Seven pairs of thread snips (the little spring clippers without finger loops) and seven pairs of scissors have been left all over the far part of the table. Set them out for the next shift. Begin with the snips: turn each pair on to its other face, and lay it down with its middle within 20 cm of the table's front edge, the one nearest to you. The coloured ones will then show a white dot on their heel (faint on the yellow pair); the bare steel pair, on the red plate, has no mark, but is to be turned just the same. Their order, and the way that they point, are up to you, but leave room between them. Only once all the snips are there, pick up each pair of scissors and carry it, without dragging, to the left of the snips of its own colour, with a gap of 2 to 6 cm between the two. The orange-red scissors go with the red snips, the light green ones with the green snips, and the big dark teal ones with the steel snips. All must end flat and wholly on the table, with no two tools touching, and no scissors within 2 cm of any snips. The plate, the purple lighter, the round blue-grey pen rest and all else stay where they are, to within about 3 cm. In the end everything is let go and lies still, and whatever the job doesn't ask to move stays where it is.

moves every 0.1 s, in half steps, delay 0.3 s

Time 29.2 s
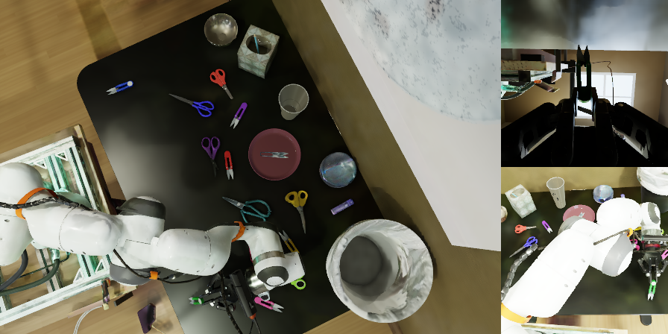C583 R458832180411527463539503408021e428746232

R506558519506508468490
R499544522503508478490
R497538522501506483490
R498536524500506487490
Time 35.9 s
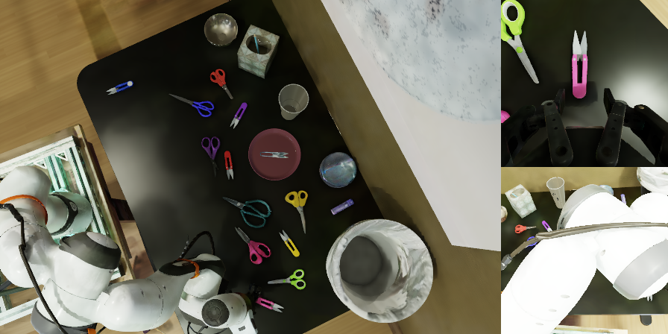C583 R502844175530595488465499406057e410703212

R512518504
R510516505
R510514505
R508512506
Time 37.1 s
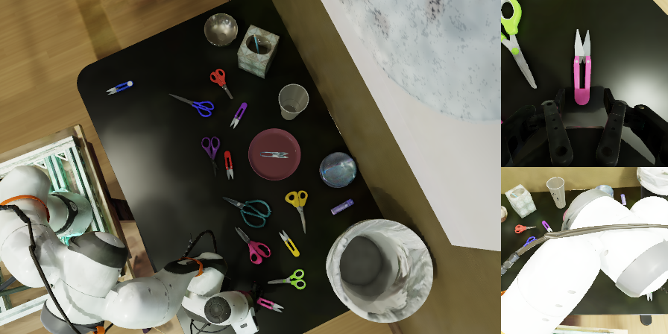C583 R504848175531594488465499406057e412707212

R496500501500500500460
R496502501500500500460
R496502501500500500460
R496502501500500500460
R496502501500500500467
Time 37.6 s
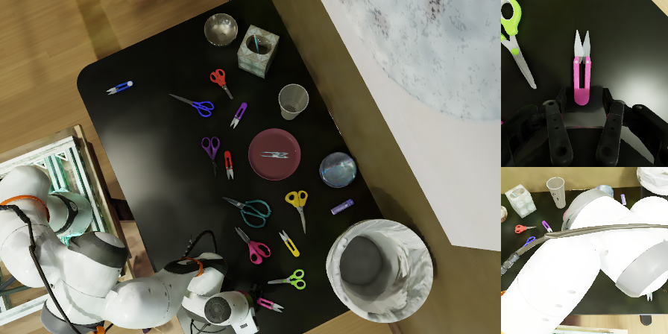C583 R504848175531594487465499406049e412707212

R496502501500500500478
R497502503500500500480
R497502503500500500480
R497502503500500500480
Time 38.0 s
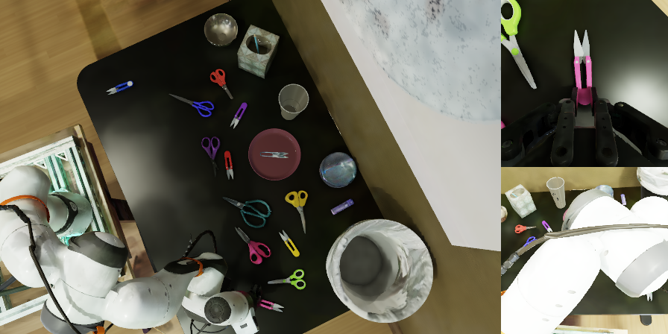C583 R504848175531594487465499406021e412707212

hold
R497492503
R497482503
R497448503
R497412503
R493380498498498505490
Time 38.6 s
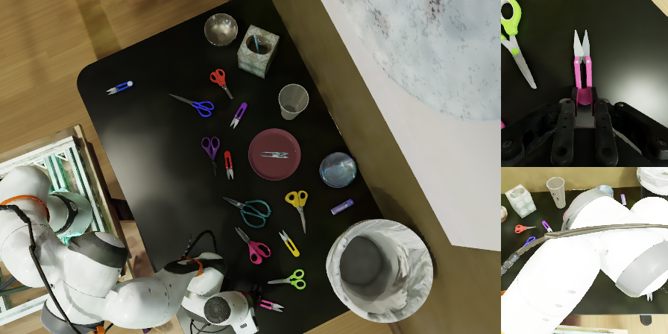C583 R504848175531594487465499406021e412707213

R485360499497496510490
R465364489486488526490
R449376479478478539490
R430412461463466559490
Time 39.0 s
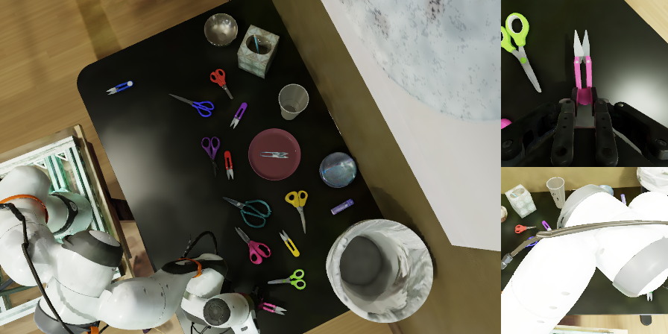C583 R505840174533593486465498406021e410703214

R419442443453456573490
R416468427449450587490
R422480415450448595490
R429484404455448602490
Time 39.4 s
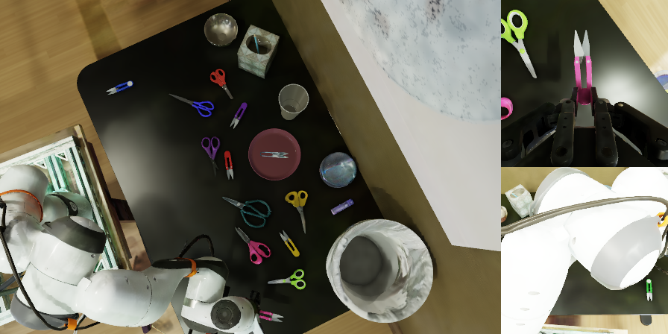C583 R500825170517596477475482405021e407692221

R437488397458450605490
R442492391463454610490
R444494390469456612490
R446496392474462617490
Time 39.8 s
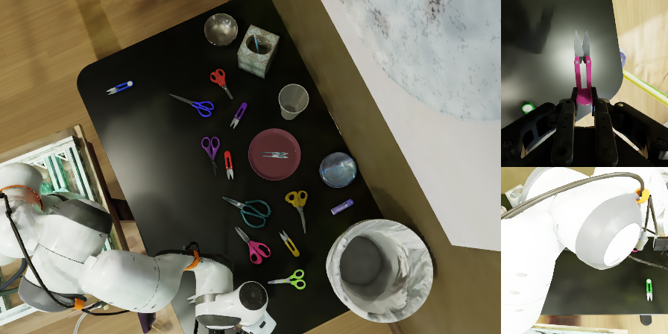C583 R486822161481587455514457411021e411694229

R449496393477468620490e575674508
R456502401481476612490
R463510409483482605490
R478518429487488585490
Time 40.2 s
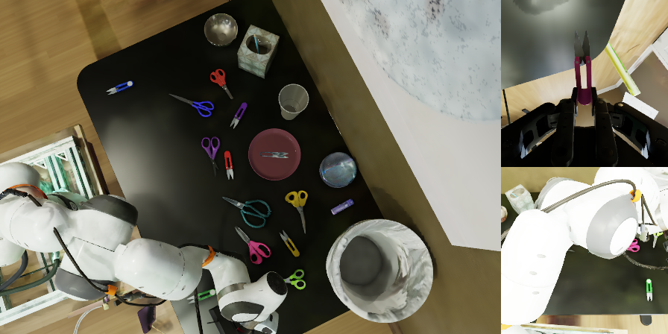C583 R473822148451560437554464424021e420708232

R487522443492494568490
R499518460494498544490
R506512473497500528490
R508504480498500518490
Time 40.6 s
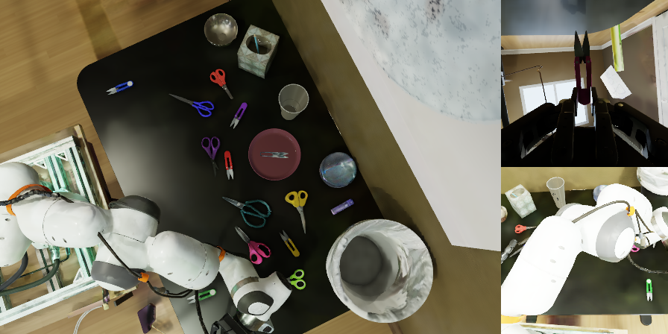C583 R465825137436528429572490431021e427730232

R505500484499502511490
R506506487501502508490
R506516494503504508490
R518538509506504504490
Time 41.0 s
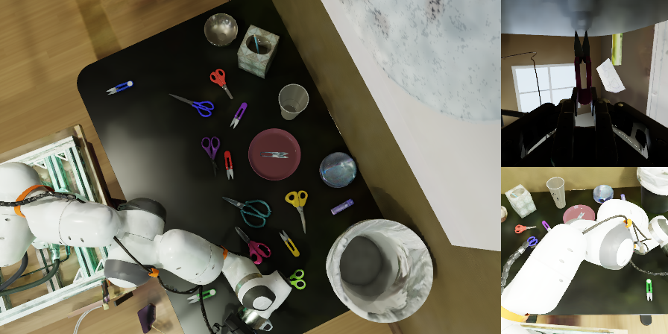C583 R465829134434517427574498433021e428743232

R529560524510504499490
R538572536516504492490
R541582545525504485490
R538584544533506478490
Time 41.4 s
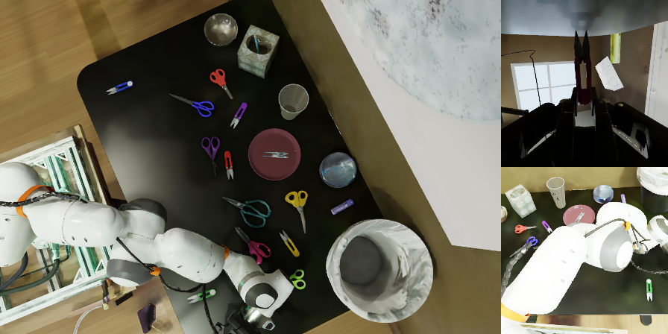C583 R467829135434515426575498433021e428747232

R530580538538506474490
R521576525541506471490
R514566516542506469490
R504550507541508471490
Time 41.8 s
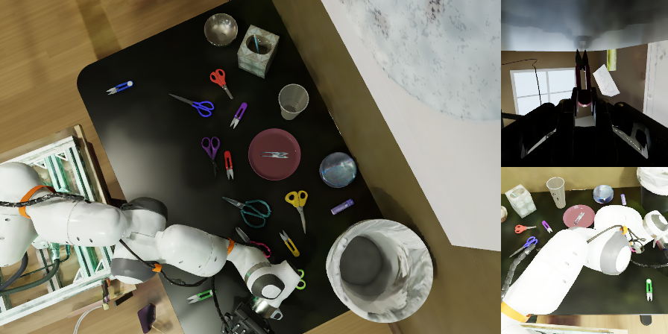C583 R475835142436523426575498434021e427751232

R496534508536508475490
R490520508528508482490
R487514511521506488490
R486512513516506492490
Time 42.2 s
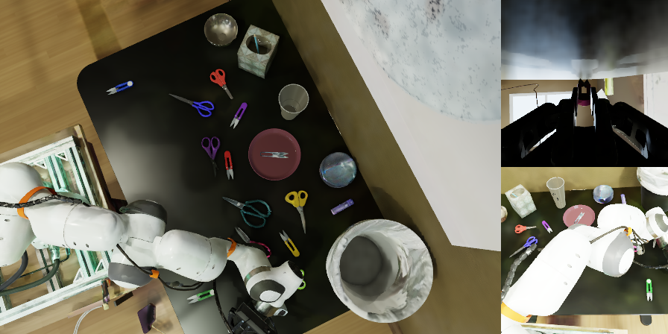C583 R479844145441542431576498435020e427749230

R486512513513506495490
R485510511511506496490
R484510510511506496490
R486508507509506497490
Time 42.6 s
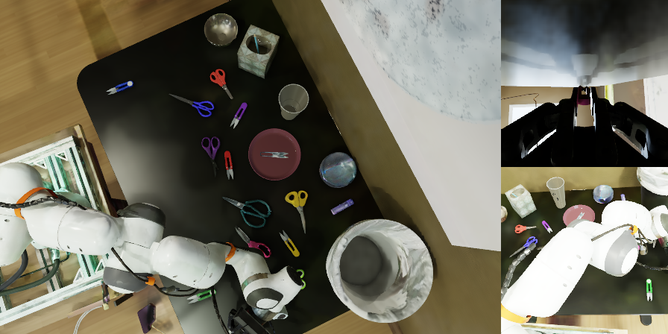C583 R480845145443549434575498434020e427744228

R487504506509506497490
R491502503506506498490
R494502502
R496504501
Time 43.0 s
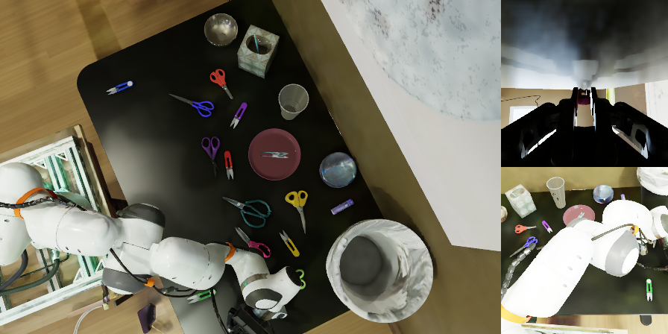C583 R479846146443551436575500434020e427742228

R498504501
R500504500
hold
hold
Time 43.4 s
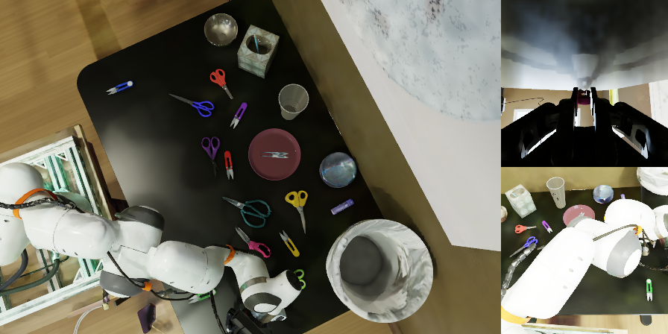C583 R478846146442553438573500432020e426741226

hold
R499498498
R497496499
R497496499500500500514
R499494498500500500514
R499492498500500500514
R501488497498498501506
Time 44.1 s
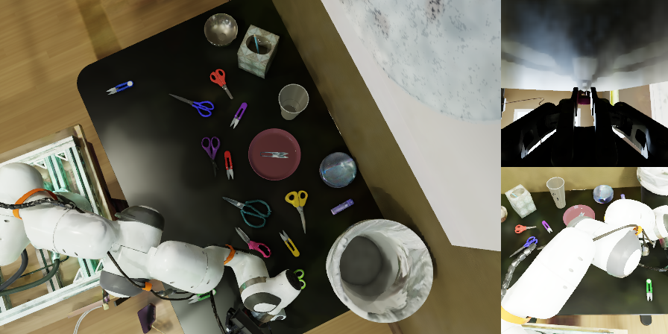C583 R477846146442553438573501432020e427741227

R502480495
R502474495
R502454495
R502436495
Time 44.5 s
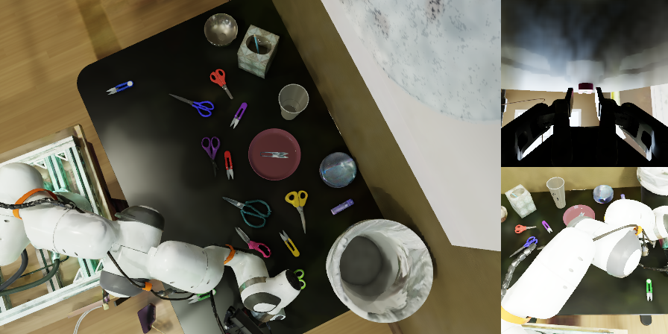C583 R477847147442554439573501431034e426740227

R501420497497500497500
R498410501494504494500
R492418509485514482500
R489430517477524470500
R482450527467540454523
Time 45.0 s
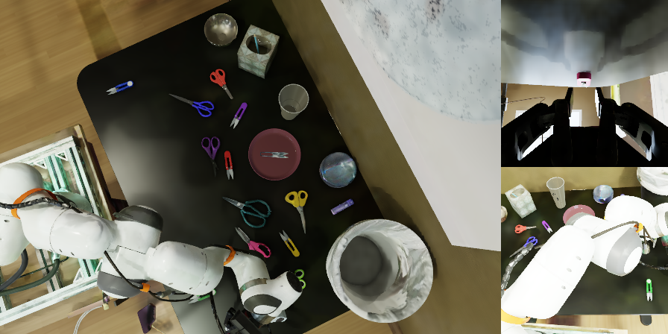C583 R478842146442554439572500431034e426736227

R477466533460552444523
R472474537453564436520
R472476537449570431510
R472476537447576431500
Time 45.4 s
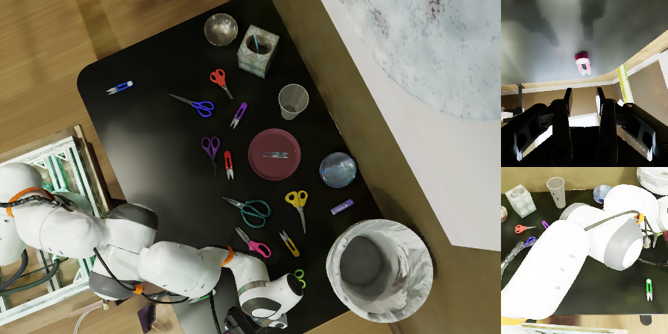C583 R478835149443559443559481422042e425727228

R472474537447578431500
R472472537448582433500
R472472537450584435500
R471474538451586436500
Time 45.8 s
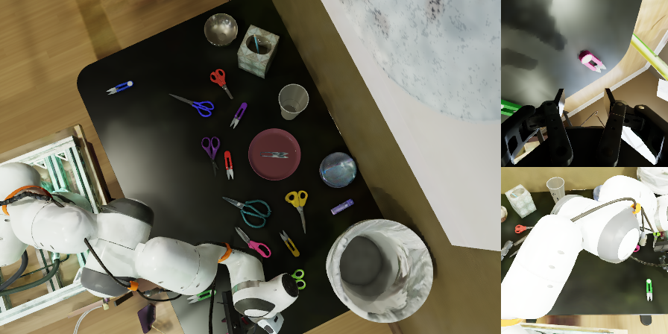C583 R475835155445566449514447416057e424720231

R471474538452588440500
R471474538453590442500
R472474537453592444500
R472476537455594448500
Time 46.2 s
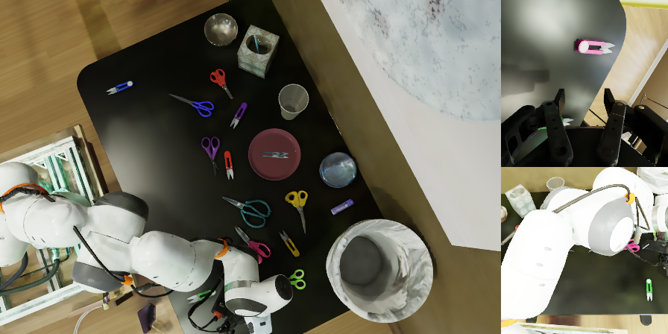C583 R473835161447573457459434438057e423713234

R473476539455596450500
R475476538457598454500
R475476538459598455500
R475476538460600459500
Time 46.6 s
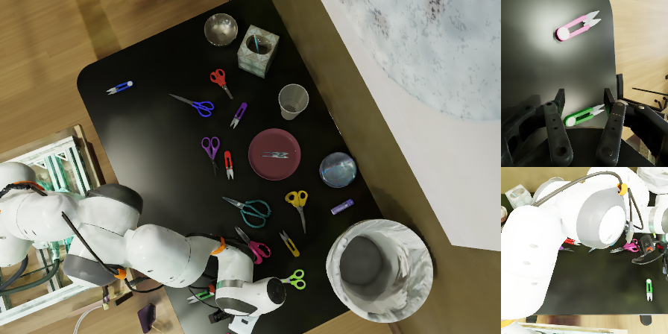C583 R470835168451580466419443484057e421707238

R475476538461602460500e482462546
R475480538462602464500e484468546
R477486537463602466500
R480500534467592471500
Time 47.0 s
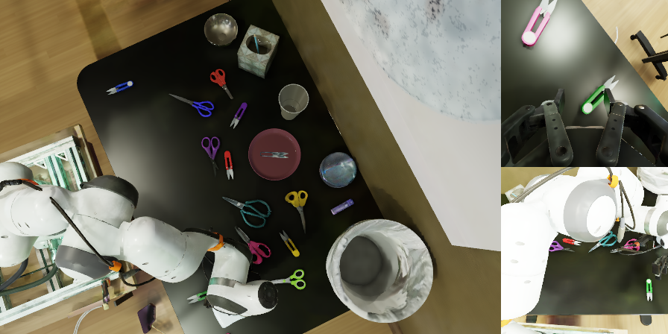C583 R467835174454585475415466539057e419703242

R481510530473584476500
R486518520480562484500
R489524512483544489500
R496524501489524493500
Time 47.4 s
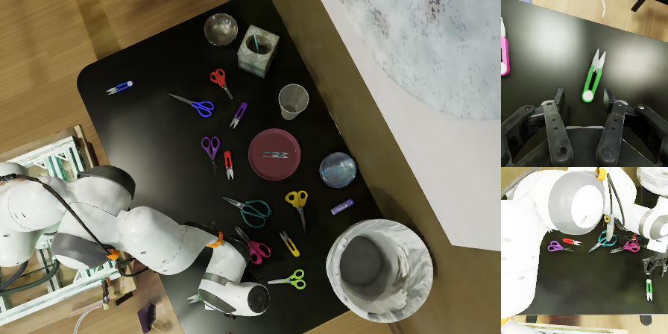C583 R464836180458589483444489582057e419701247

R501526497490512497500
R504524494494504500500
R507520496
R509520495
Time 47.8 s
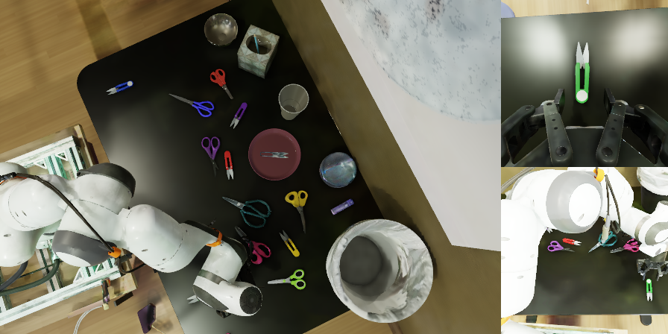C583 R462841183460591488465497594057e419701248

R513520494
R514520491
R514520491
R516518490
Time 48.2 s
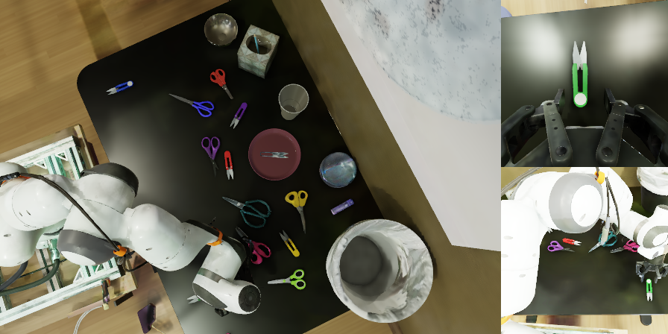C583 R461844183460591488468498595057e420704249

R518514490
R520508489
R519504487
R519502487
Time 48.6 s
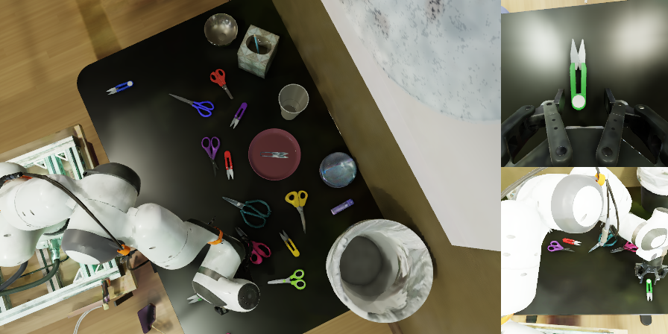C583 R460847184460591487468499595057e421705249

R517500488
R515500489
R508500491
R502500495
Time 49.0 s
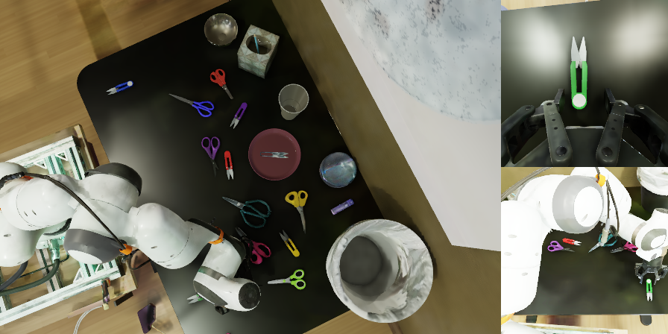C583 R461848183460591487467499594057e421706249

hold
R496498501
R496496501
R496496501
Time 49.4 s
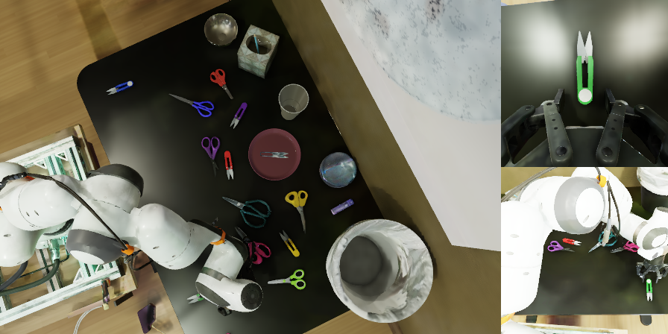C583 R463848182461591486467500594057e422708249

R496496501
R496496501501498502460
R496498501501498502460
R496498501501498502460
R498498501501498502460
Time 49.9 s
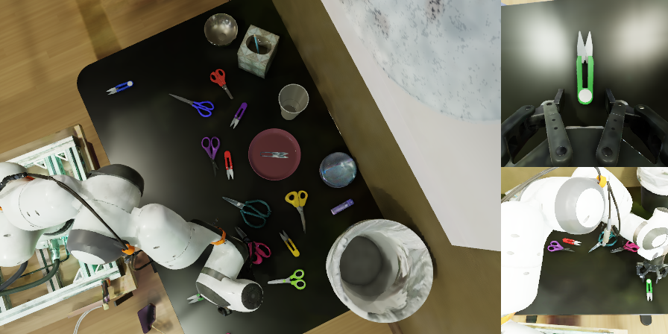C583 R463849182460591486467500594056e422708249

R500498500500498500467
R500498500500498500477
R500498500500498500480
R500498500500498500480
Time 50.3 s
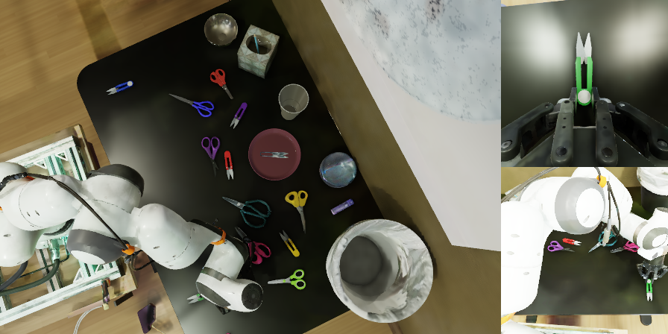C583 R463849182460591486467500594022e422708249

R500498500500500500480
hold
R500490500
R500480500
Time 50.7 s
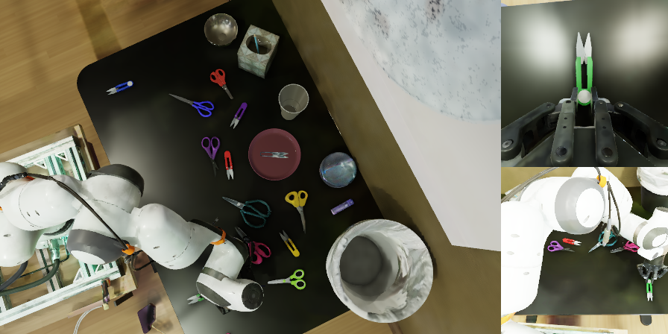C583 R463848182460590486466499594021e422707249

R500446500
R498414501
R497384503503496501490
R494370508505492502490
R486378513510476509490
R478392516517462518490
R469430515525442530490
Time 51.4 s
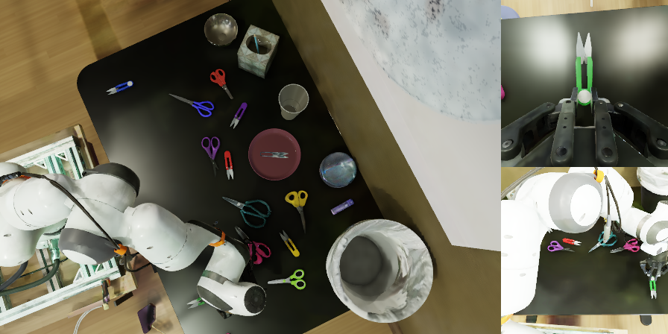C583 R464838180459590485464500593021e420703249

R468462511532428538490
R470486506539418546490
R478500503545412550490
R484504497552412552490
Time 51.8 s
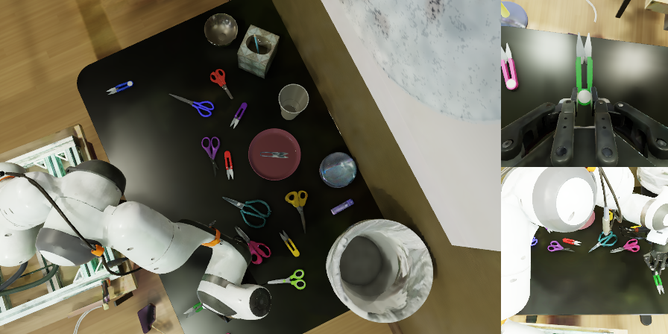C583 R462823180453587483446487583021e415695249

R489508491555414555490
R489510487558418558490
R489512487561420560490
R492514488566422562490
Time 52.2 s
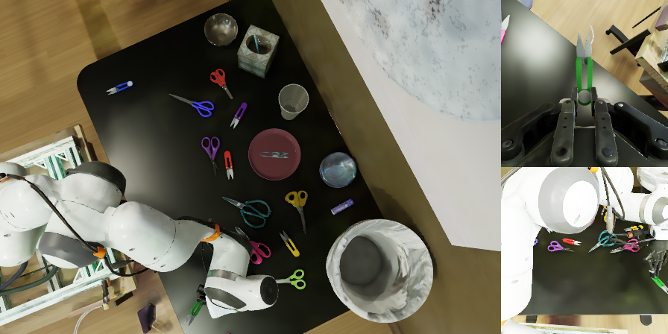C583 R458820181441577477423455545021e416696248

R492514490568426563490
R493514492571430565490
R493514492573434566490
R493516492576438567490
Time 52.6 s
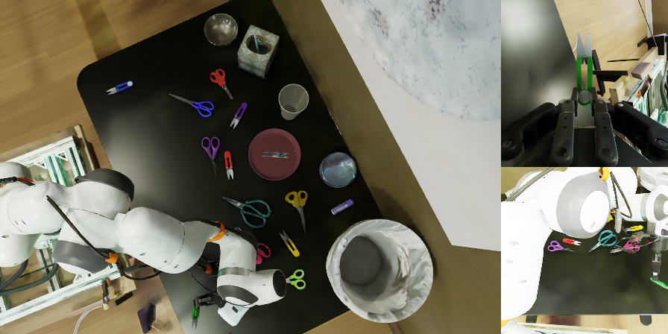C583 R454820180429565473434425494021e419702245

R493516492578442566490
R493516492582448567490
R494516494583452569490
R494520494585456570490
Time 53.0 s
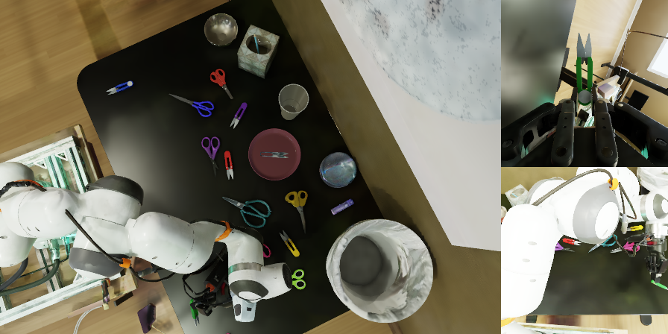C583 R452819179419550468472420447021e423710241

R494522494587460570490
R496534495581468565490
R496542495576474561490
R499550498559482548490
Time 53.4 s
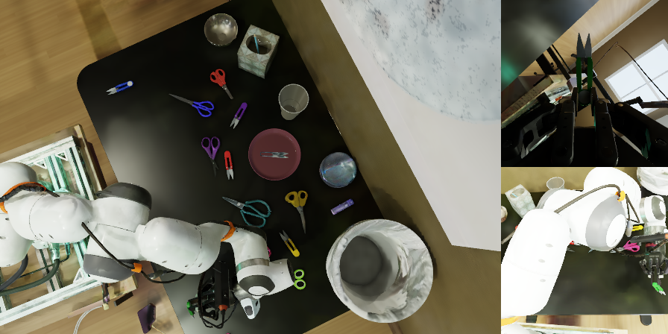C583 R449818178413534465514449415021e425719238

R502554499544488536490
R504552501527492523490
R507548502515496512490
R510540503508498506490
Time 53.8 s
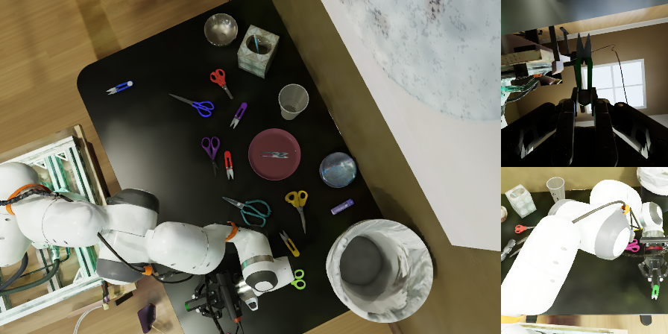C583 R447821177409521463535489407021e428729236

R508534504
R516540509
R523546513504500499490
R539564521504500494490
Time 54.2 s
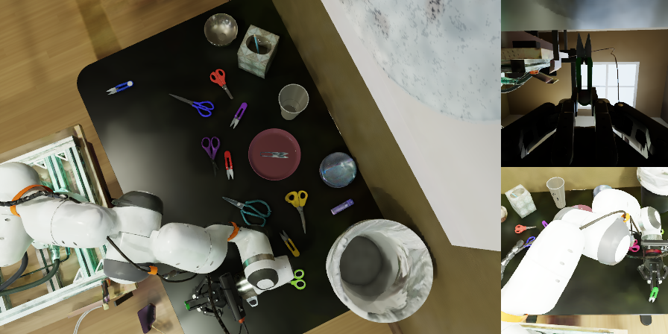C583 R447826176409517463537499407021e428737235

R549578526507500489490
R555582530509500482490
R557584531512500475490
R556590534516502465490
